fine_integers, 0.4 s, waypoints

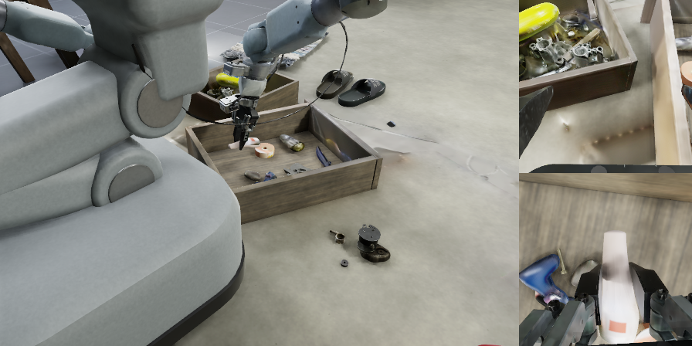R 267 59 117, -26 4 -96, 18 98 -1, 25. L 302 325 224, 79 -22 -57, -26 -97 1, 101. Camera -429 -732 775, 57 58 -59, 71 -70 0
26698,5949,11701,-2547,-28610,-239,2514,30238,32542,22428,26452,-3408,13902,10140

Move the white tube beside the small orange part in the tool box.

28086,10132,9228,-3885,-29184,-376,0,30238,32543,22428,26452,-3408,13902,10140
